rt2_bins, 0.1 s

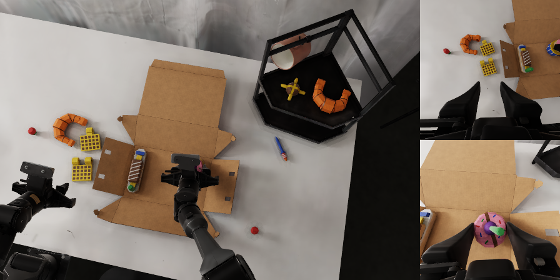R 369 -57 53, 62 8 -78, 15 -99 2, 66. L 223 281 162, 50 -3 -86, -7 -100 0, 43. Camera 122 -165 1272, 27 6 -96, 21 -98 0

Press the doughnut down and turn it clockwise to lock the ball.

0 127 128 132 128 128 128 97 128 128 128 128 128 128 146
